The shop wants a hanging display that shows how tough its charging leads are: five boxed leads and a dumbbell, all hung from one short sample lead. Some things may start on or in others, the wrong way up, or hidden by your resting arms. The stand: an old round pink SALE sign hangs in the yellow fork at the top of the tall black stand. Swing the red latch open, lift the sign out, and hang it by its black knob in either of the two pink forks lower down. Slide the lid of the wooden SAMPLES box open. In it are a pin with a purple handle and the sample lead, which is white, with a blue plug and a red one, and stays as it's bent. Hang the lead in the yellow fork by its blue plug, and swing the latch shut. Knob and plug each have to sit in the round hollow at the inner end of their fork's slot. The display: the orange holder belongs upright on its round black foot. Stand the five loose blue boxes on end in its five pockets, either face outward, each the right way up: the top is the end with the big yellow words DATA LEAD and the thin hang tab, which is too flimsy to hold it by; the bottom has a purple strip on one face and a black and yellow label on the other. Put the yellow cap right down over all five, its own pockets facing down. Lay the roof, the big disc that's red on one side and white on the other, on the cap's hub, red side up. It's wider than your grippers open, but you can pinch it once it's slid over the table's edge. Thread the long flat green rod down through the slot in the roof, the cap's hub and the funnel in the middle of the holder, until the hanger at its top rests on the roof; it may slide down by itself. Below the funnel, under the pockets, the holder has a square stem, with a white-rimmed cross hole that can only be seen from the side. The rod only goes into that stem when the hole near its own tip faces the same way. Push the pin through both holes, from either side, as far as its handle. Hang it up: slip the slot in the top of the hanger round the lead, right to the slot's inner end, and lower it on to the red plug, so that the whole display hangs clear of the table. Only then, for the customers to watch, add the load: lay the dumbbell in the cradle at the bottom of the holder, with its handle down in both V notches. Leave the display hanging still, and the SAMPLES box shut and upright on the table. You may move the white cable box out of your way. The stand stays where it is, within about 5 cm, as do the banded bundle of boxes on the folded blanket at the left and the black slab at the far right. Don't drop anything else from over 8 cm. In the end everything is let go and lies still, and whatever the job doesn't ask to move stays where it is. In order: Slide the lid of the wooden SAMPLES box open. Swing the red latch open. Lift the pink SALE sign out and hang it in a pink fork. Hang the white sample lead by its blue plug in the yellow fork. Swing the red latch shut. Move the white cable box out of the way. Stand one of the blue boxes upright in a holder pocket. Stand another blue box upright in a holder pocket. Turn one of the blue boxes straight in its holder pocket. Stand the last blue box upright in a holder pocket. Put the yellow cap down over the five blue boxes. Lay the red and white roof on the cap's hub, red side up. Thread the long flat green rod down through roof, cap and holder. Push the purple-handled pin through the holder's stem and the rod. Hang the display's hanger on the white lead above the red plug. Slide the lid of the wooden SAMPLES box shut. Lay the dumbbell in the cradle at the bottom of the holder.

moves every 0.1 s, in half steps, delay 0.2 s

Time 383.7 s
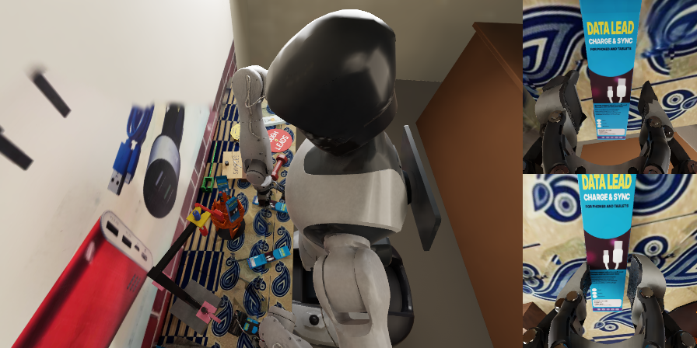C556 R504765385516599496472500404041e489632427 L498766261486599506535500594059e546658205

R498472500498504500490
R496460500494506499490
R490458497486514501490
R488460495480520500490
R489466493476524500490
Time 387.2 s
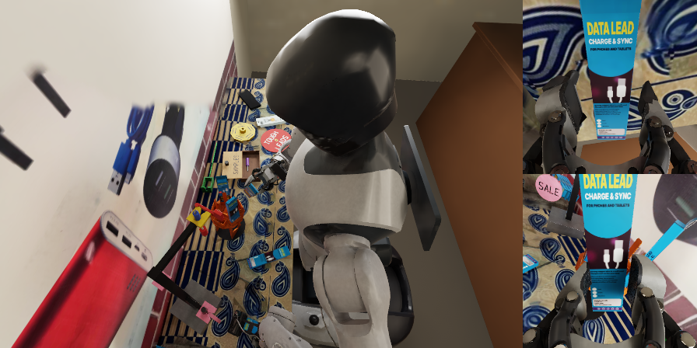C556 R484708369428497430438458566041e567663463 L498766261486599506535500594059e546658205

R479476486468528501490
R481488486472524501490
R481500488476520500490
R487504491486512501490
R491504493494506501490
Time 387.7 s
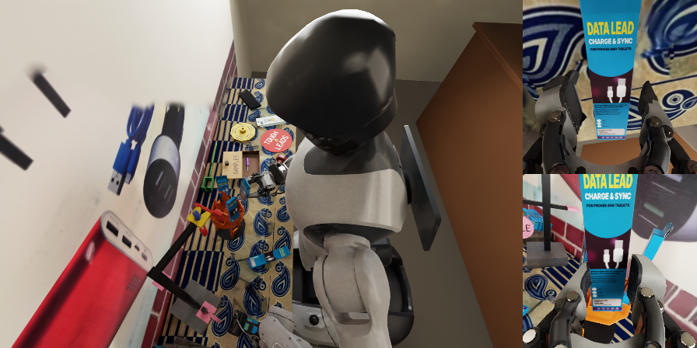C556 R480705365416483449453476585041e578680453 L498766261486599506535500594059e546658205

R490508497
R490510497496502500490
R492510495
R492510495
R492510495
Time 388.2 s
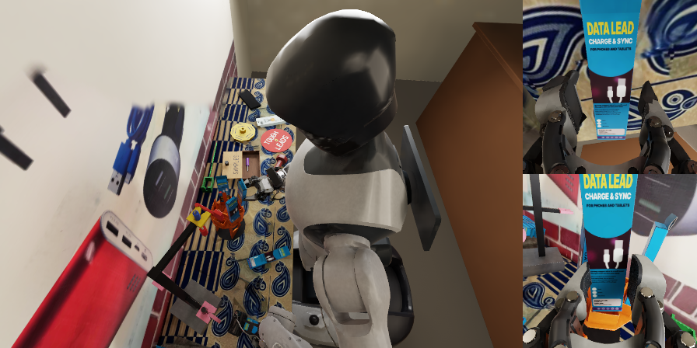C556 R478707364414481452456478587041e580686448 L498766261486599506535500594059e546658205

R496506498
hold
hold
hold
hold
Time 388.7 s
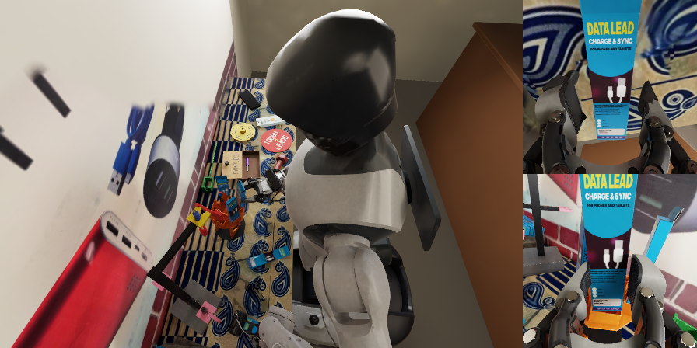C556 R477708364414481452456479587041e580688446 L498766261486599506535500594059e546658205

R496502496498500502506
R493506491
R491510493
R492510495
R496512496
R500510496
R500510496
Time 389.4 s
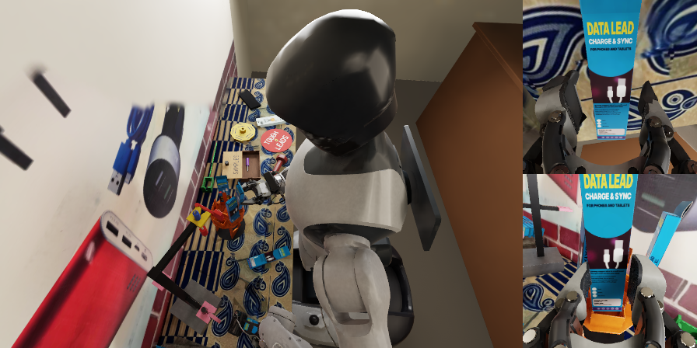C556 R475711362414480452456479587041e579691444 L498766261486599506535500594059e546658205

R500508496498500502500
R500510500494500499500
R498514504492500495500
R495514508487500493500
R495512510485498492500
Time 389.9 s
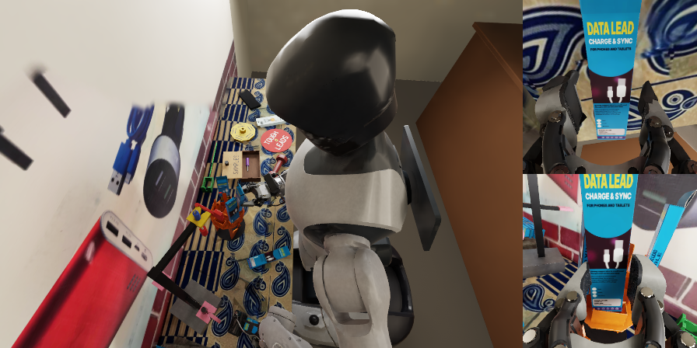C556 R475713362414479453456482588041e580692442 L498766261486599506535500594059e546658205

R493514511485498490500
R495512510491500493500
R495512508493502491500
R495514508493500489500
R495512508493500489500
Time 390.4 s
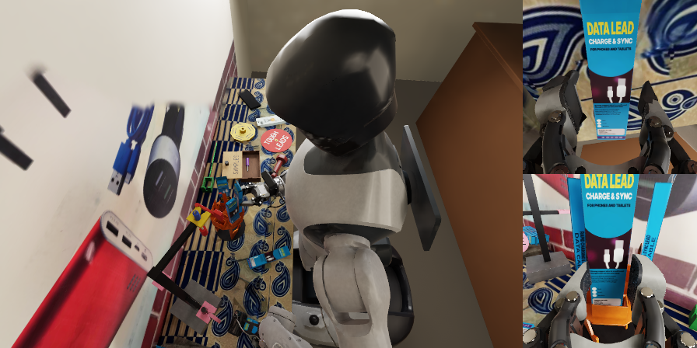C556 R474715364413479455455495589041e580693442 L498766261486599506535500594059e546658205

R497506506
hold
hold
hold
R500500500502500500490 L500500500500500500460
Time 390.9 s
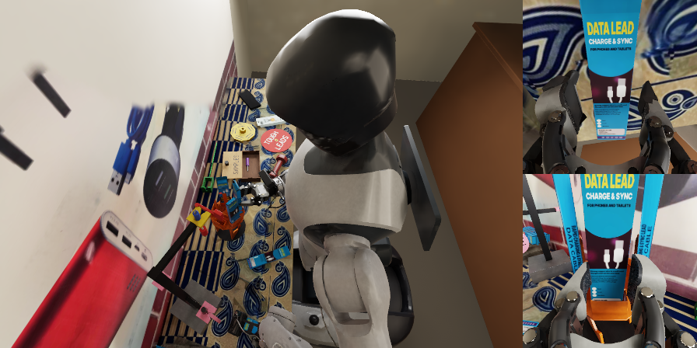C556 R474717365412482456455500589041e580693441 L498766261486599506535500594059e546658205

L500500500500500500460
L500500500500500500460
L500500500500500500460
L500500500500500500460
L500500500500500500460
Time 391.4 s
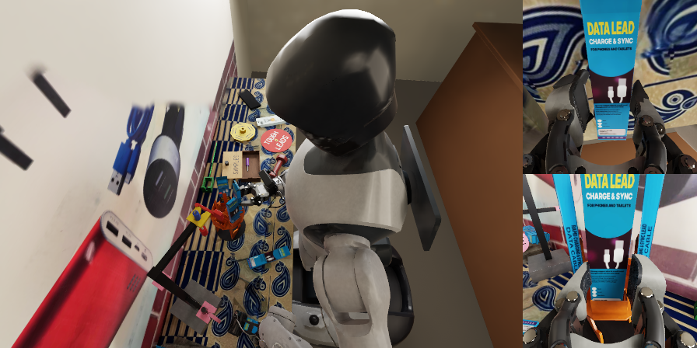C556 R474717365412482455455500589040e580693442 L498766261486599506535500594041e546658205

R498500502500496500490 L500494502
R498500504500492500490 L500486504
R495500508500482502490 L499472508504502502490
R493500511500476502490 L499462510508502503490
R490500517502470500490 L501458514515504508490
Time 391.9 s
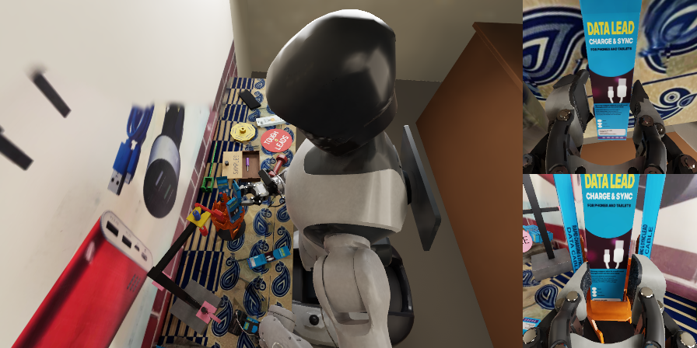C556 R474717365416482450449501586040e578691444 L498763262485599507535498594041e547655205

R488500519502466500490 L502460518523506510490
R486500519502464502490 L510464525531508513490e641506514
R484500518502464502490 L509464513535502516490e672516528
R482500518502464502490 L501468510532500517490
R480500518502464502490 L492470519532502517490
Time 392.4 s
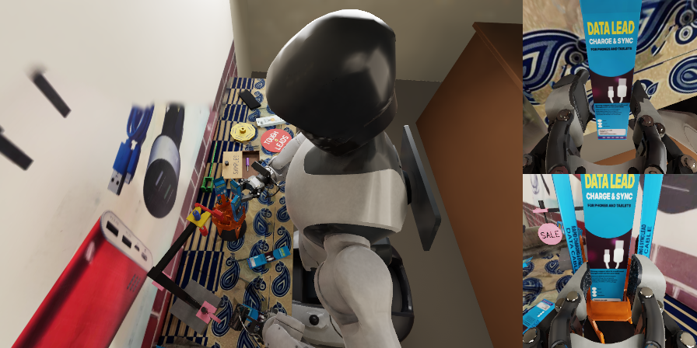C556 R472717367435481426425501566040e569687451 L498753269477593530542481589041e556647205

R480500516502464502490 L487468525532502517490e565514529
R480500514502464502490 L481466532532504519490e555524528
R479500512502466502490 L469466543528502523490
R479500510502468502490 L470468553526504523490
R481500506500480500490 L482478542519504514490
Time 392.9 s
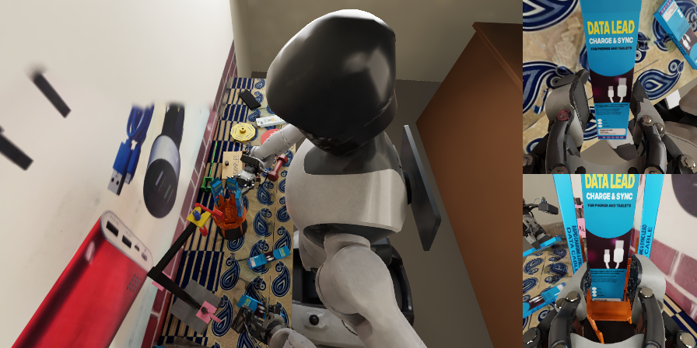C556 R470717371464482409407500537040e557688453 L494744278464575556550465579041e574650211

R481500504500484500490 L484482543515502514490
R488500501500478500490e442498496 L478478556516502518490e501534508
R486498503500476502490e434494497 L480478562516504520490e499538508
R488498503500478502490 L477474564516502520490
R486498503500482500490 L477472564516502520490
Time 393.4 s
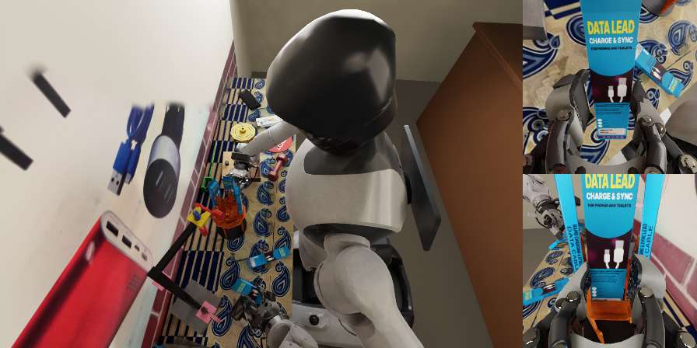C556 R467717372484482403401500517040e545690451 L489738291455559568559462572041e574657213

R486500499500482500490 L477468566516502520490
R490500499500488500490e454482501 L486480543511500511490
R492500499500494500490 L484474541513500511490
R496500500500494500490 L479464548514502518490
R496500500500494500490 L476456558518502520490
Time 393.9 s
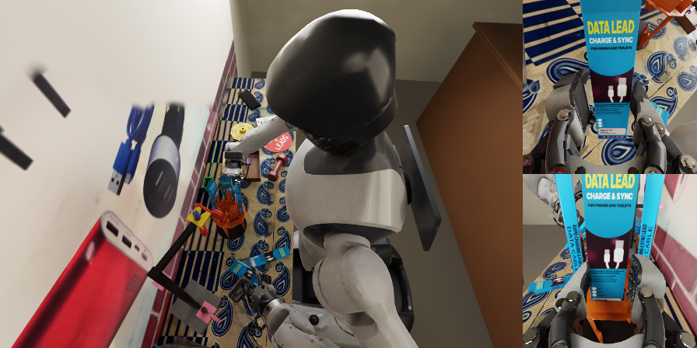C556 R465717372495482402400500505040e534688450 L484731304449544574564463567041e573666215

Re475480506 L486474537511500511490
Re477476510 L488470535511500511490
L487458547514500518490
L484446557518500522490
L490466537513500511490
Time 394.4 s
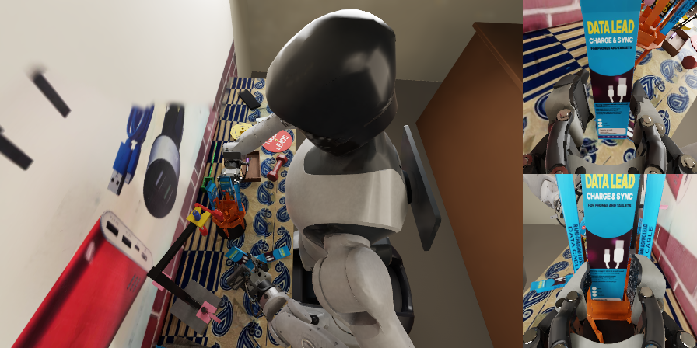C556 R465717372498482402400499502040e530685451 L480722315444527578570465562041e572674219

Re487484507 L488468537511502513490e489528513
Re485480507 L485460549512500517490e488538523
L482452558516500522490
L488470537511500513490
L486472537511500513490
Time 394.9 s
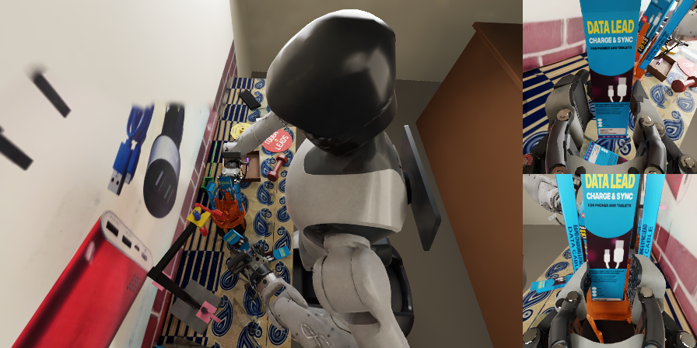C556 R465717372498482402400500502040e528683452 L477712326442509581575469558041e571683225

L481464548512500517490
Re487484505 L478456556514500520490
Re485482505 L486470537511500513490
L489480533509500511490
L488484537509502511490
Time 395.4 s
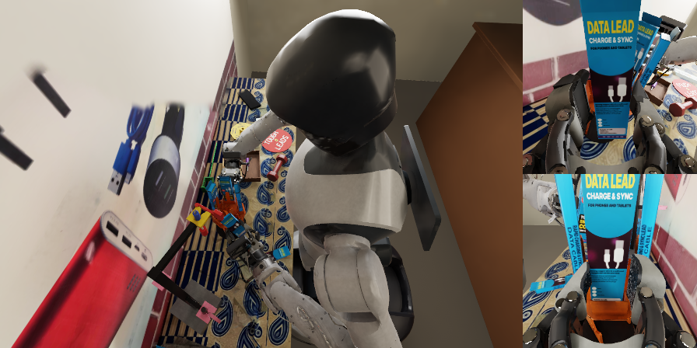C556 R465717372498481402400500502040e527681452 L473704336441494581579474556041e568692233

L488482537509502511490
L489486529507500509490
Re490488503 L494492519505500507490
Re488486503 L494500516
L496504516
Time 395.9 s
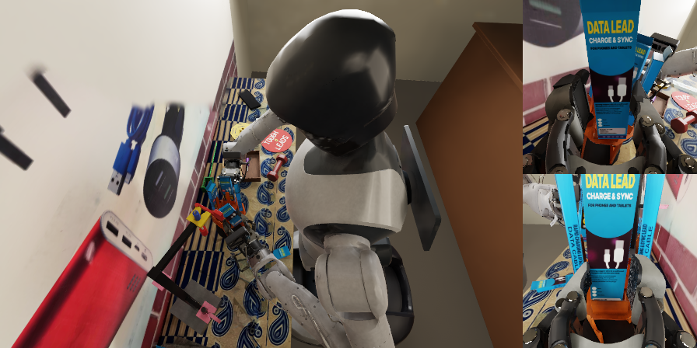C556 R465717372498481402400500502040e526680452 L470701343443485580581478554041e565698239

L496504516502500502490
L497506514
L497506512504500502490
L497506510
L497510508
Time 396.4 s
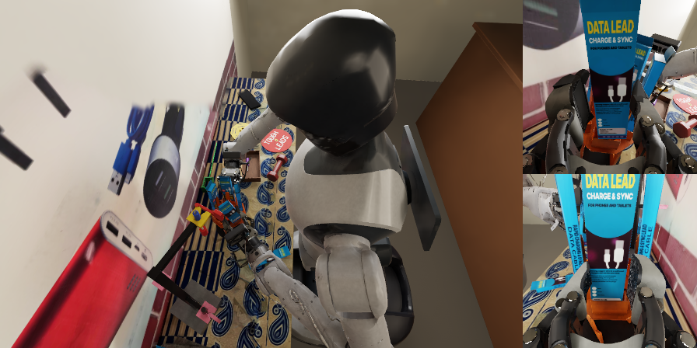C556 R465717372498482402400500502040e524678453 L469702346443482580582478554041e563700242

Re490488501 L497506506
Re490488501 L500502504
hold
hold
hold
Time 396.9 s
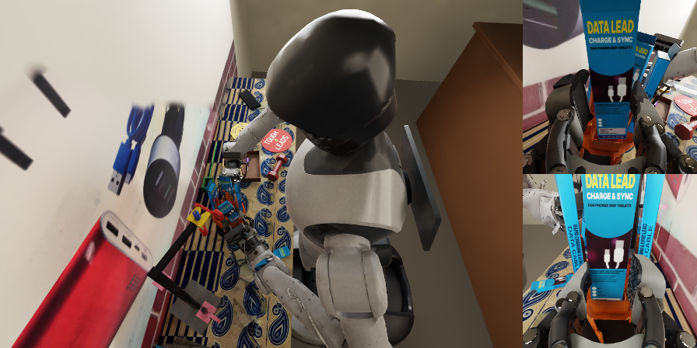C556 R465717372498482402400500502040e523677453 L469703347443482580582478554041e563701243

hold
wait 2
R500500500500500500519 L498504504498500500506
R500500500500500500519 L493508509
R501502510500500500515 L491512511
R500502520 L493514511498500502500
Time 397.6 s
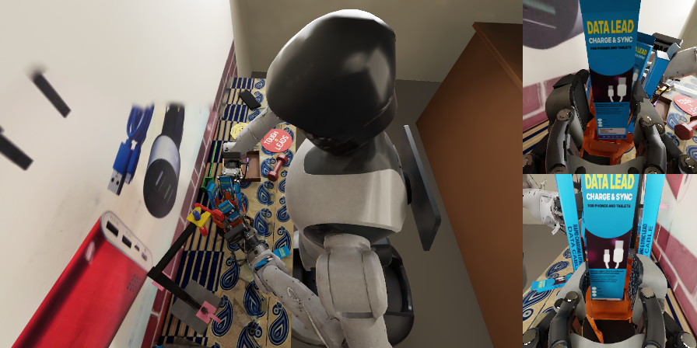C556 R465717372498482402400500502055e523677453 L468704348443482580582478553041e562702244

R501508534 L495514506
R502510542 L496514502
R504512537502504498500 L496512498
R505508527502508500500 L496510498
R513504511500518500500 L500512500498500504500
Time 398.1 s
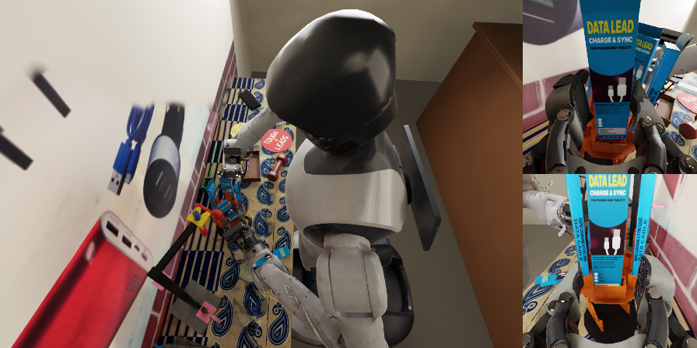C556 R465718380497482402400500503058e526676454 L467707349443483580582480554041e561703245

R518500502500526500500 L504514502495500508500
R528498497500532500500 L513516507488500515500
R530496497500536500500 L517516512484498520500
R537496494500536500500 L515518512482498516500
R539494490500536498500 L511518511483500510500
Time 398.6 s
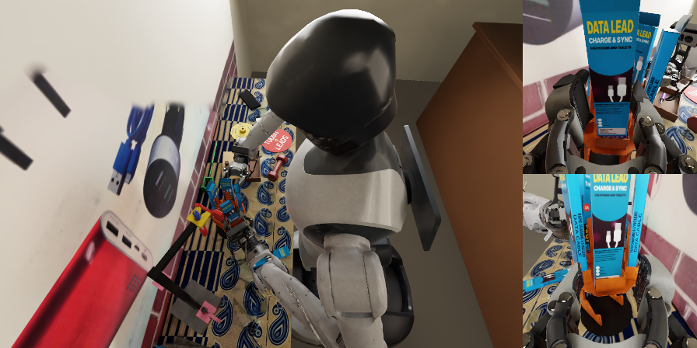C556 R468718381473482405404497528058e536672460 L469710350444483581583492555041e560703245

R541492488500538496500 L505512507489500505500
R544492486499538494500 L502504502
R540496484499536494500
R534500481499536494500
R530504477499536494500
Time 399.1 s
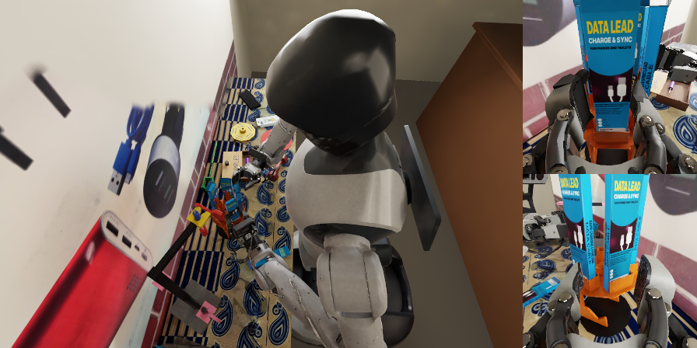C556 R475717379442483421420497560058e547667464 L470712352445486582583500556041e560703245

R531510471499536494500
R530508463497534494500
R528504459494528495500
R524500466494520497500
R517500472496520498500
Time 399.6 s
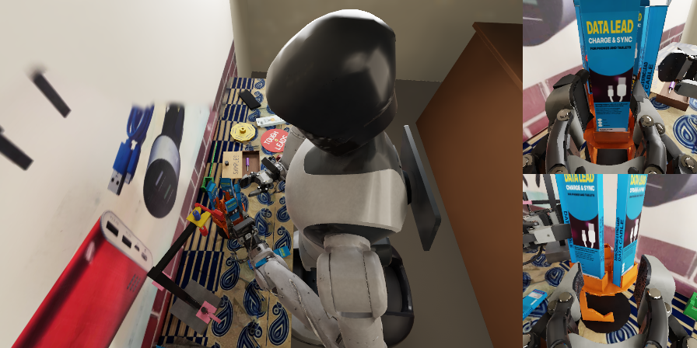C556 R481718374419485444444498583058e550672462 L470712352445486582583500556041e560703245

R512498477496522498500
R513496475496518498500
R510498479496514498500
R508498483498516498500
R506498484498520498500e525542474
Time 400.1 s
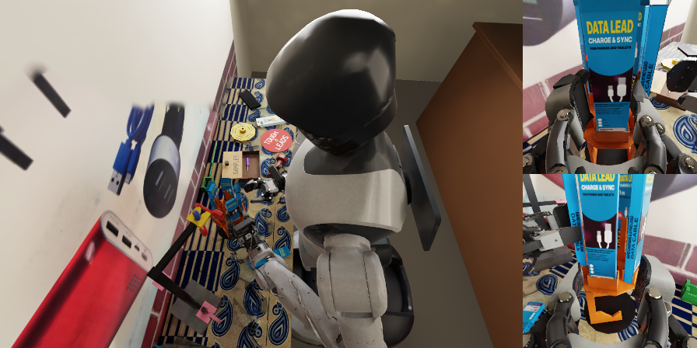C556 R483718370410485459459499591058e551681458 L470713352445486582583500556041e560703245

R506496484498518498500e529540475
R505498488498514498500
R503498490498510498500
R501498492
R501498494
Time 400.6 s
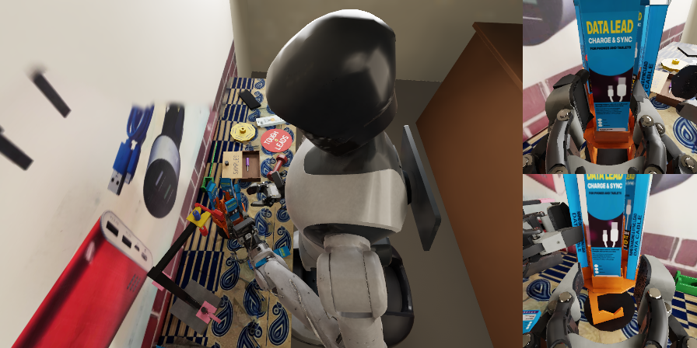C556 R484718368405487472472499596058e554688453 L470713352445486582583500556041e560703245

hold
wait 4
R494498497
R488496495
R479494492
R475492489500498502500
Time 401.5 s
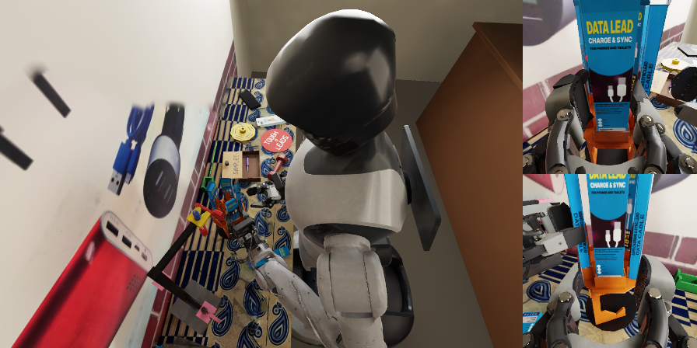C556 R484718366405488473472500596058e555689452 L470713352445486582583500556041e560703245

R477492492e509506495
R481494494e517508494
R484500498
R486500495
R486498495
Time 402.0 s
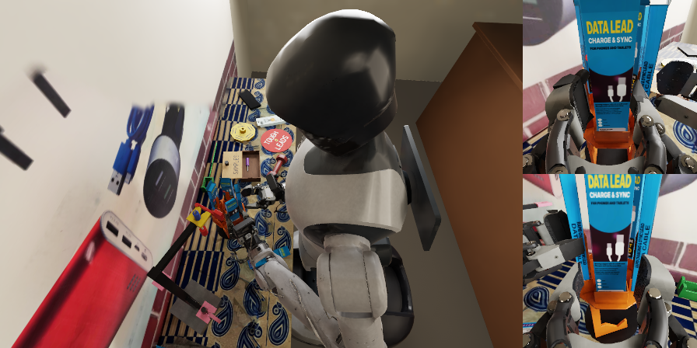C556 R478717365405487472472500596058e555691451 L470713352445486582583500556041e560703245

R490496497
R492498497e519504496
R492498497e523506494
R496502502
hold
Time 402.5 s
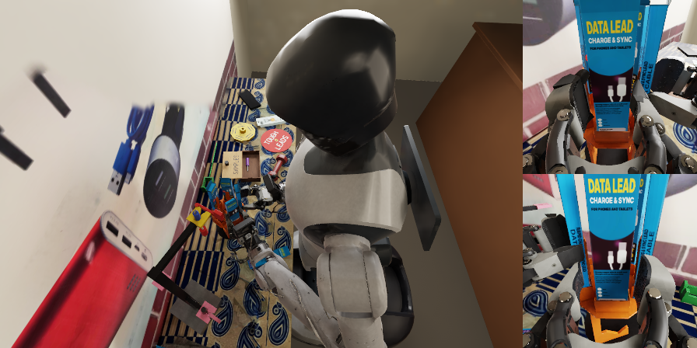C556 R476716364405487472472500596058e556692450 L470713352445486582583500556041e560703245

hold
hold
L500500500500500500519
L500500500500500500519
L507500493500500500514
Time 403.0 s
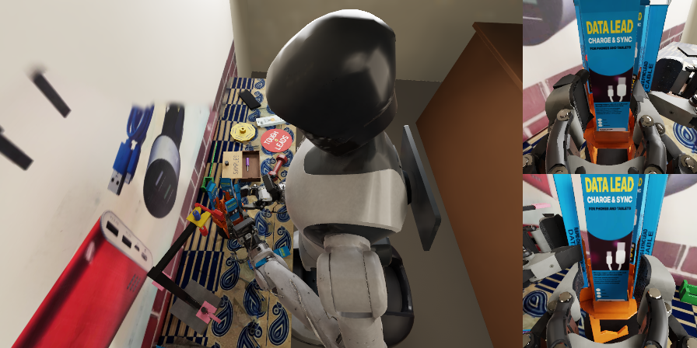C556 R476716364405487472472500596058e557692450 L470713352445486582583500556045e560703244

L512502485
L519506472
L522508462
L522510466498502500500
L517510472494506501500
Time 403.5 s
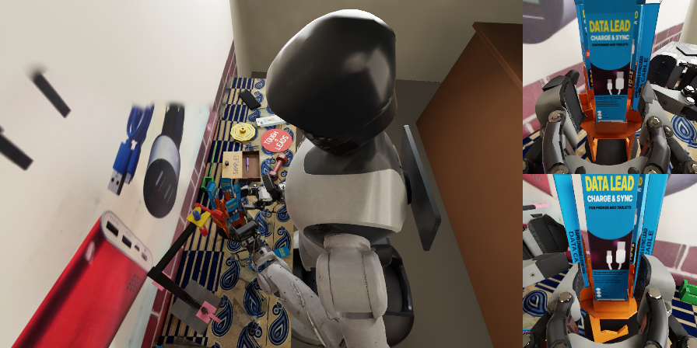C556 R476717364405487472472500596058e557692450 L474713347445486583583501555059e561700241

L510512479487512505500
L507516487483516506500
L507520489477520508500
L507522487475524510500
L508522485473524511500
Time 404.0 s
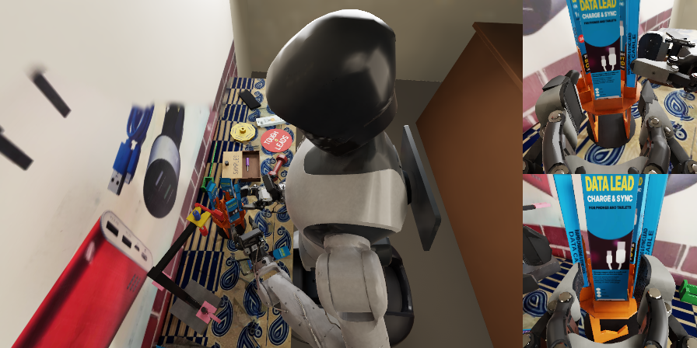C556 R476717364405487472472500596058e557692450 L479718343456495590589509544059e559696233

L506522484473524511500
L507520487475526511500
L507520487475524511500
L507522487473524511500
L511522487473526511500
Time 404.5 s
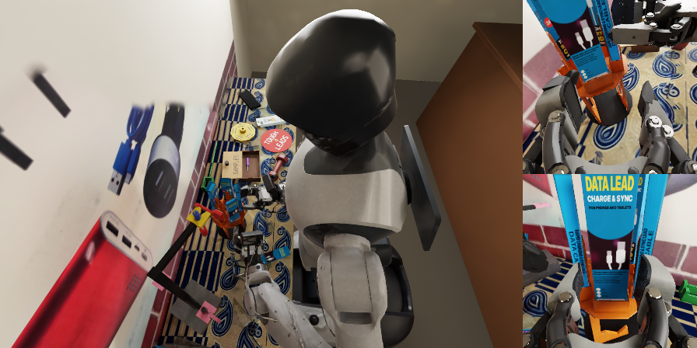C556 R476717364405487472472500596058e557692450 L482724340478514596595524519059e550692225

L507520487475526511500
L509522489475524511500
L509522489475524511500
L511520489475526510500e449484489
L507520489475526510500e443482488
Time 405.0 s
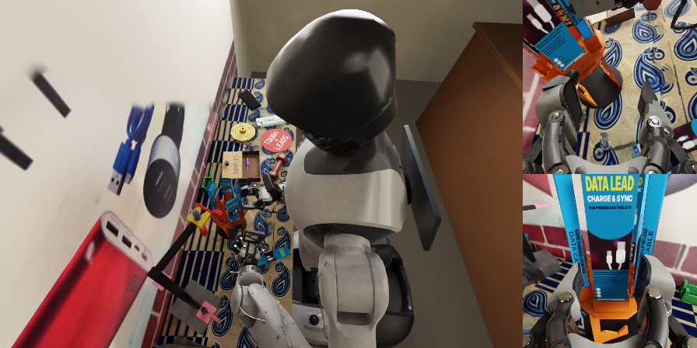C556 R476716364405487472472500596058e557692450 L486730337498536593594533489059e540689222

L507522487473526511500
L507522487473526511500
L509520489475526511500
L509518493477524512500e442482500
L509520493477524510500e436476501
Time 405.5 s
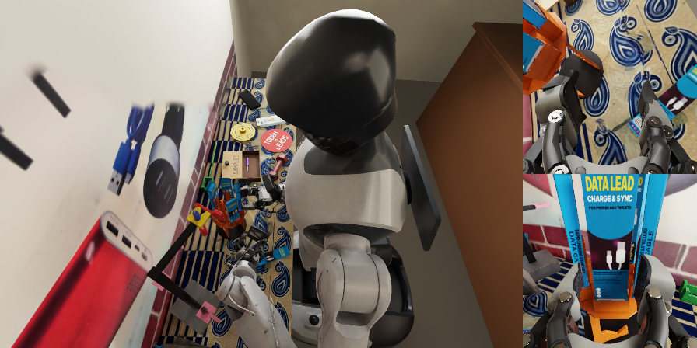C556 R476716364405487472472500596058e557692450 L490737333515558580585534459059e528686221

L509522487473526511500
L507522487473526511500
L509518493477526510500
L509522487475528510500
L508524485473528511500e407442521
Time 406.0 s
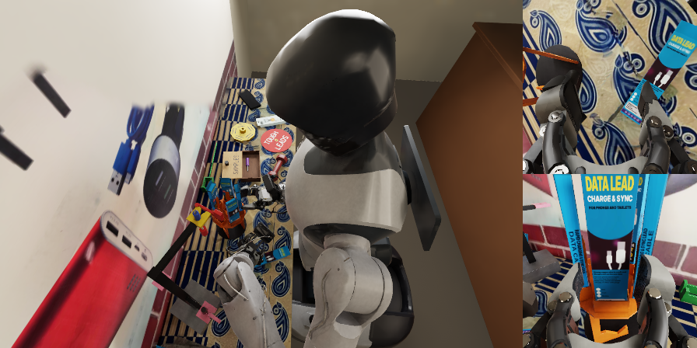C556 R476716364405487472472500596058e557692450 L494743331526575561570529435059e513681224

L508522485473526511500
L507522487473526511500
L509524487473528511500e417446550
L507520489475526510500e424448555
L503518486479522508500
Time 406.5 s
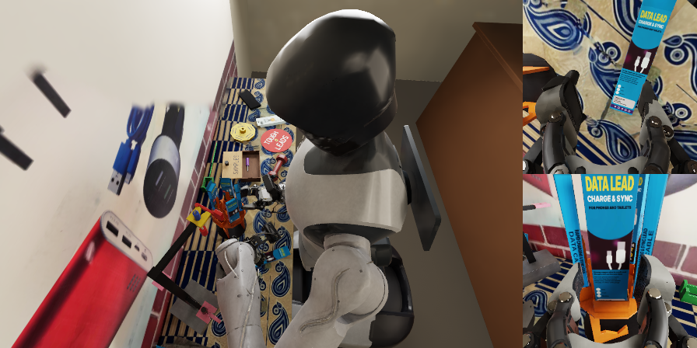C556 R476716364405487472472500596058e557692450 L497749327530589535551516415059e494670231

L501514490483516508500
L500508496489508505500
L500506498492508503500e471470531
L501510494490510503500e468466537
L501510492487514505500
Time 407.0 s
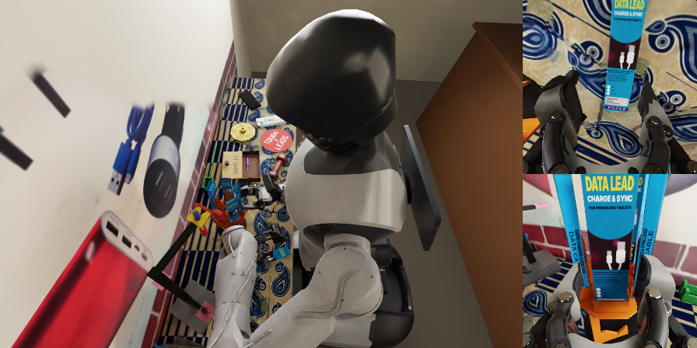C556 R476716364405487472472500596058e557692450 L499752325529594519539506408059e483662241

L500508496491510505500
L500506498494506503500e479472530
L502504498494506501500e474462536
L496502496496504504500
L496500500
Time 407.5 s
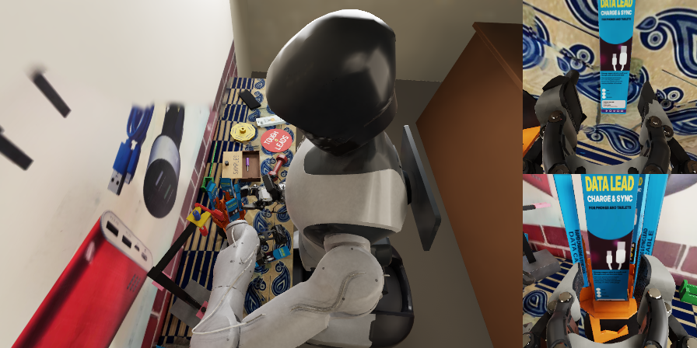C556 R476716364405487472472500596058e557692450 L500754324528596509531500405059e478657247

hold
hold
hold
R500500500500500500460 L498508500
R500500500500500500460 L500514500
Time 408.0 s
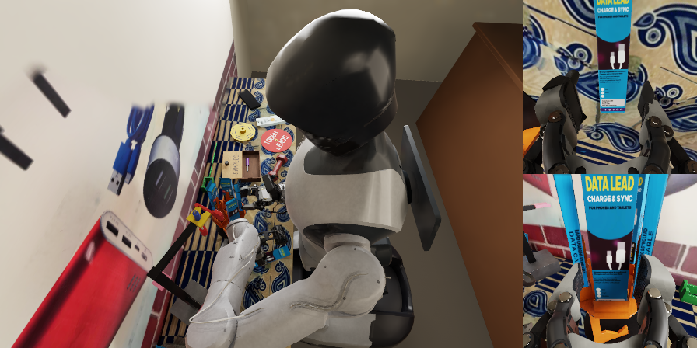C556 R476716364405487472472500596058e557692450 L499754324527596509531500405059e476655250

R500500500500500500460 L504530498e490492523
R500500500500500500461 L506540499e487490533
R500500500500500500461e523504494 L501542492
R500500500500500500461e527504493 L499540494
L502528498e491494527
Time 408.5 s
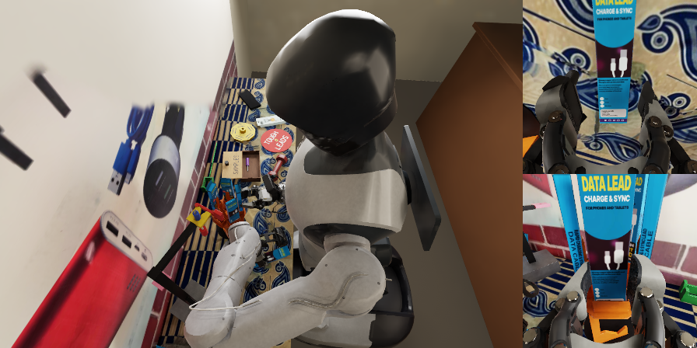C556 R476716363405487471471499596040e558692449 L500761324527596509531500405059e475654254

L504518498e487482531
R500502502500496500490 L498506498
R500502502500492500490 L496502498
R497502510500482500490e510472521
R497502514500474500490e507458531 Le492480521
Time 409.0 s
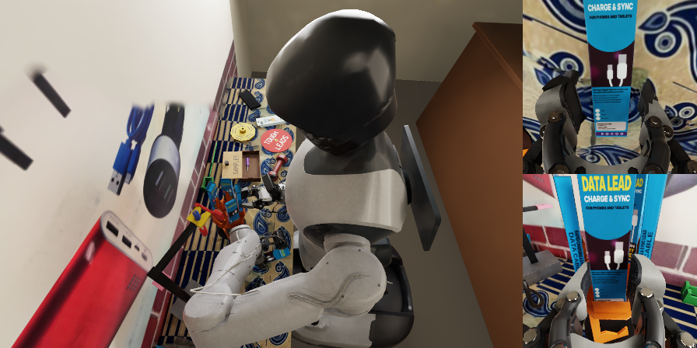C556 R476716363406486469469500595040e560691450 L500765324527596509531500405059e473653259

R494502521502468500490 Le491476525
R492502521504464500490 L496500496
R488502523506464503490
R485502525504464502490
R484502522504464500490 Le496488516
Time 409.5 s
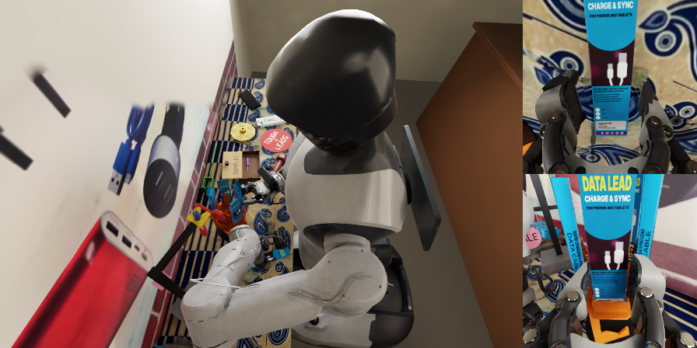C556 R475716365420486442442501581040e558681457 L500765323527596509531500405059e472650261

R484502522504464502490 Le494484518
R482502522504464502490
R480502520504466502490
R478500518504468502490
R480500516502472502490
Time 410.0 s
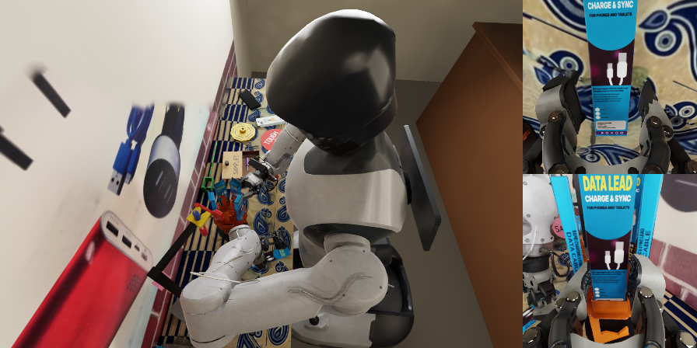C556 R473716368444486418417501556040e553675461 L500765323527596509531500405059e471648263

R481500512502478502490
R483500508502480502490 Le497492512
R483500508502476502490 Le497490514
R485500507500484502490
R487500505500492502490
